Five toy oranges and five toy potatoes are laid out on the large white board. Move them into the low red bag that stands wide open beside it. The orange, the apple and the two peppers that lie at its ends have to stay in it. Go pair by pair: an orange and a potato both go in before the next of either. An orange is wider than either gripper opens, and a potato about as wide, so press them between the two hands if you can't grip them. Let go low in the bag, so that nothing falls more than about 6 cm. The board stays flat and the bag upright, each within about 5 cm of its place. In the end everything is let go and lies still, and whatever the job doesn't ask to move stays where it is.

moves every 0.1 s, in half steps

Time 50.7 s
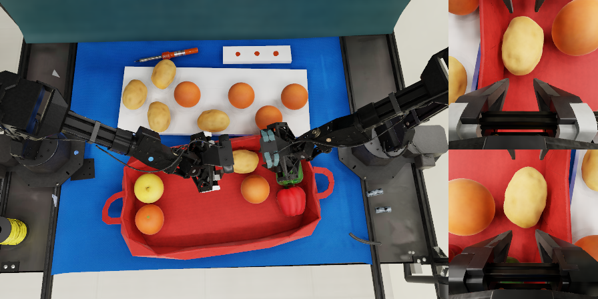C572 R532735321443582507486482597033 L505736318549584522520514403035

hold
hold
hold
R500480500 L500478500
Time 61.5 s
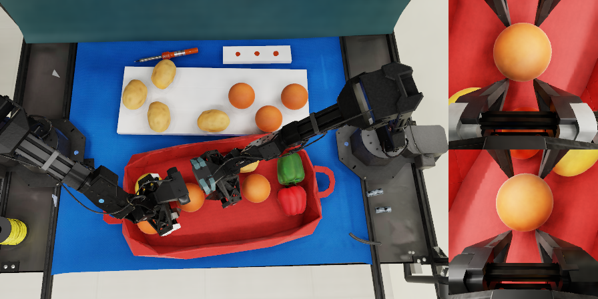C572 R492738297442578476459498591033 L473739289535592517547499412035

R513478521 L477480501
R505486521 L484488506
R503496521 L490494508
R501496520 L493494510
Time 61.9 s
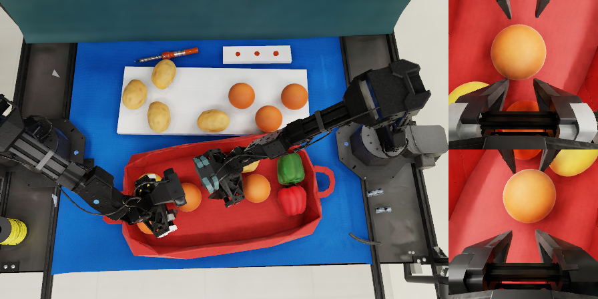C572 R493736298442577475459498591033 L471737288535592517546499411035

R499496519 L493494510
R498496521 L493494510
R499496516 L494496508
R499498509 L497498505
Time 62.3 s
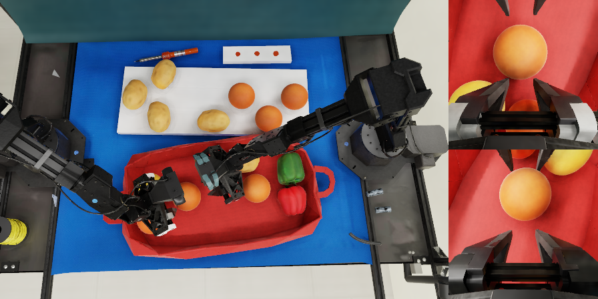C572 R493736300441577477459497591033 L471737289535592518547500412035

hold
hold
hold
hold
R500478500 L500478500
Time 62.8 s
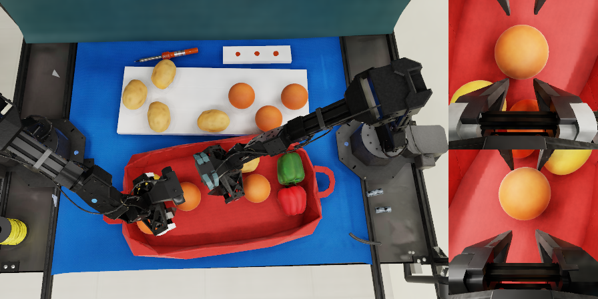C572 R493736300442578477460497591033 L470736290535592519547500412035

R499454497 L500454500
R494414508501500503500 L499414509498502499500
R489384519502502504500 L500384517497504498500
R475404565501512503500 L491402571495516497500
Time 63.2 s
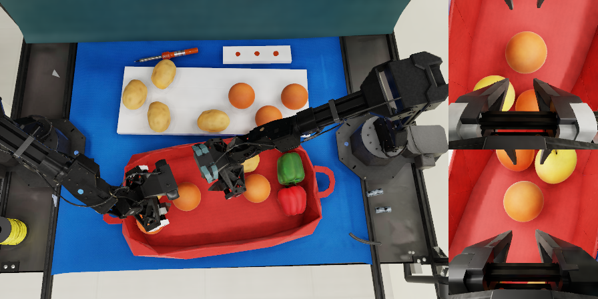C572 R493722302442578477462499593033 L468723292536592517542501409035

R466436607499524502500 L485436622493524496500
R458472636497532501500 L474474659492526494500
R457484642496536499500 L469494667490526493500
R456492637496536499500 L468502664489526495500
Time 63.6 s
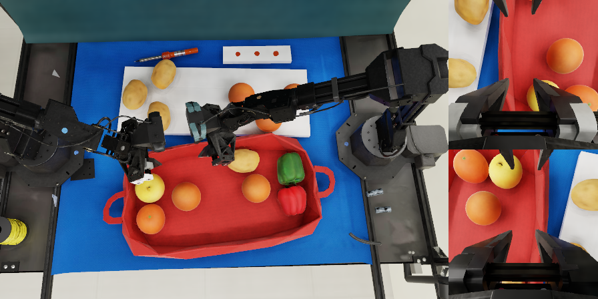C572 R487715324438578487481501598033 L463716319541591507522498402035

R457502635495536497500 L468502662489526495500
R458508636495534497500 L468504662487524494500
R458508636495534497500 L469504660485522494500
R457508638495534497500 L469502660485522494500
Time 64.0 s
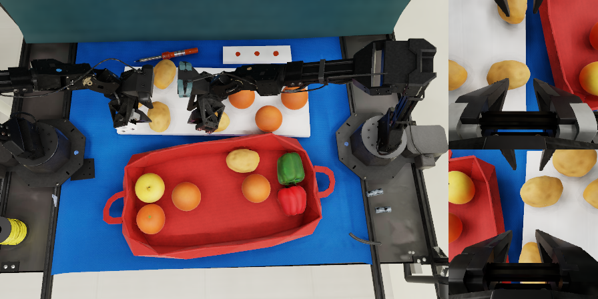C572 R481715348438579498503505600033 L456717349543590497500496400035

R457508638495534497500 L475500662483522493500
R459506634495534497500 L479496660486524493500
R462506631497532498500 L479494660486524493500
R467510613497528498500 L482500637490522493500
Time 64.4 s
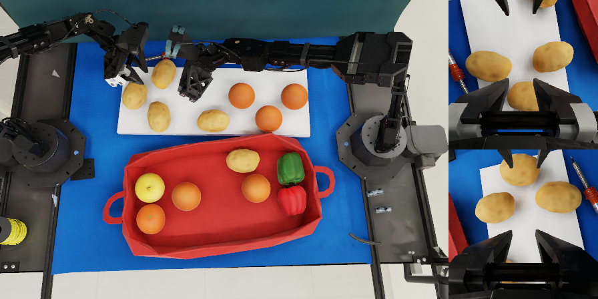C572 R475716370441580508524508597033 L450717376542589484482491402035

R468512597498524499500 L482506619490520493500
R475520565498516499500 L493514582493514496500
R481528543500508500500 L498522557493508496500
R487520523 L505514532498504496500
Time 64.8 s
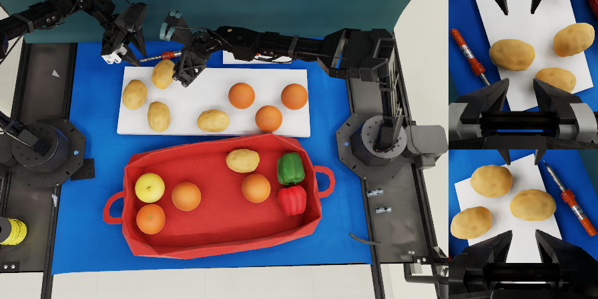C572 R472719381443581512534509594033 L447719389541588477473488404035

R488510511 L506506519
R489502505 L508500513
R491502503 L507500512
R492500504 L507500512
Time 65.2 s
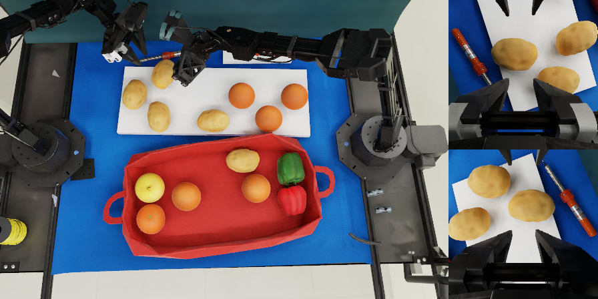C572 R472720382443581513534509593033 L447720390542588477472488405035

R492500504 L504500508
R493500503 L504498505
R496502502
hold
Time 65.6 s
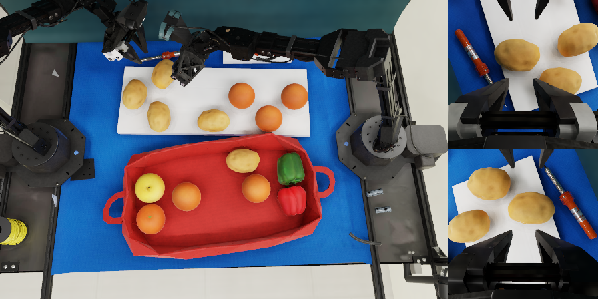C572 R471720382442581513534509594033 L448720391543587477473488405035

hold
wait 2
R498520506503498499500 L501522498503496499500
R494542513506494499500 L502544494507494497500
R494572515507494497500 L501576491506492499500
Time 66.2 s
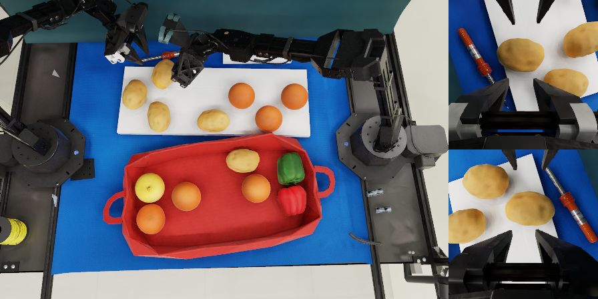C572 R470725383442581513531507595033 L448724392545587481475492403035

R497592512504496498500 L499598487503494499500
R500586507 L499592487
R506578502 L499576487
R507548497 L499546487
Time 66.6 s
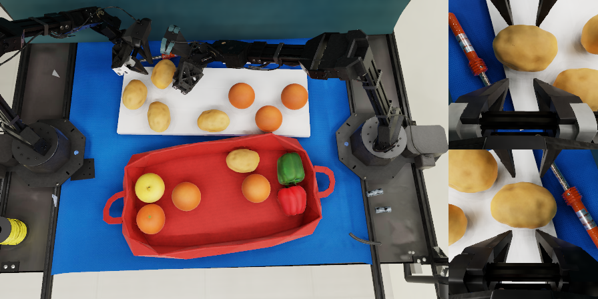C572 R469737385442580514530505595033 L448737392546587484478494403035

R508526496 L497524486
R508512496 L497510486
R508510496 L497508486
R508510496 L497508486
